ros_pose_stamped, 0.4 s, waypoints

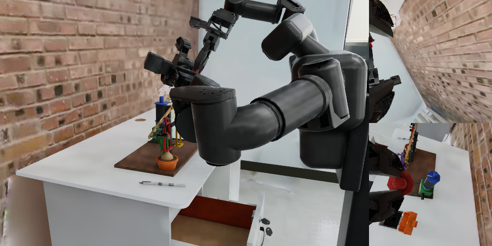R 455 -253 302, 35 43 -83, 19 -90 -39, 26. L 477 -26 371, 57 -77 27, -45 -2 89, 82. Camera 55 958 423, 34 -90 -27, -94 -35 0
right_pose: {position: {x: 0.4554, y: -0.2528, z: 0.3018}, orientation: {x: -0.956, y: -0.058, z: -0.194, w: 0.214}}
right_gripper: {position: 0.0256}
left_pose: {position: {x: 0.4765, y: -0.0259, z: 0.3715}, orientation: {x: 0.599, y: 0.075, z: 0.391, w: 0.694}}
left_gripper: {position: 0.0824}

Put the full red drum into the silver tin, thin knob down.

right_pose: {position: {x: 0.4403, y: -0.3060, z: 0.2446}, orientation: {x: -0.986, y: -0.055, z: -0.158, w: 0.020}}
right_gripper: {position: 0.0000}
left_pose: {position: {x: 0.4761, y: -0.0261, z: 0.3718}, orientation: {x: 0.598, y: 0.073, z: 0.392, w: 0.696}}
left_gripper: {position: 0.0822}
